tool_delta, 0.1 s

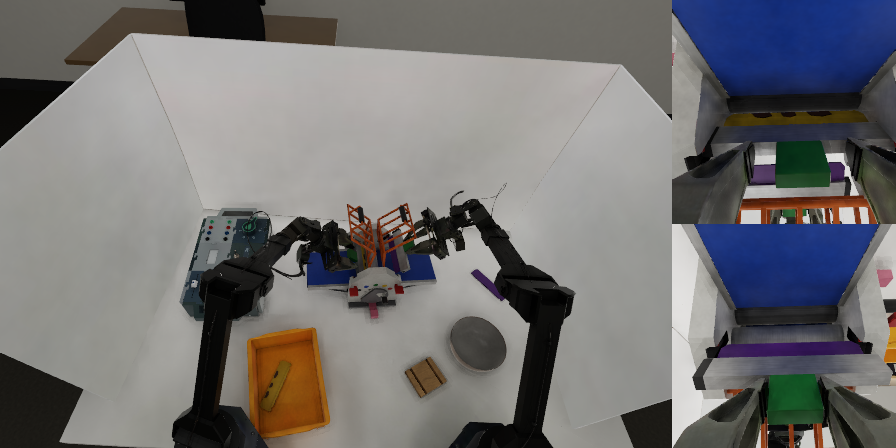R 231 804 567, -73 68 -7, 8 -2 -100, 32. L 73 847 557, 71 70 5, -7 0 100, 61. Camera 980, 2 78 62, 100 -3 0

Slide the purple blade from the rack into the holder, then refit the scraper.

R500499502500500500468 L498500499499500501501
